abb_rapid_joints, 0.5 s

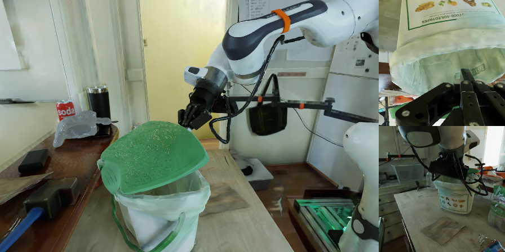R joints 47 -30 -67 -133 24 134 -73, 533 -100 262, 46 57 -68, -65 74 18, 0. Camera 507 412 485, 1 -94 -35, -100 -1 -1
MoveAbsJ [47.0,-30.1,-67.2,-133.2,24.3,134.4,-73.5], vmax, fine, tool0;
g_MoveTo 0.4;

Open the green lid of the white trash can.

MoveAbsJ [51.2,-23.3,-62.0,-115.7,24.3,124.7,-59.1], vmax, fine, tool0;
g_MoveTo 0.2;
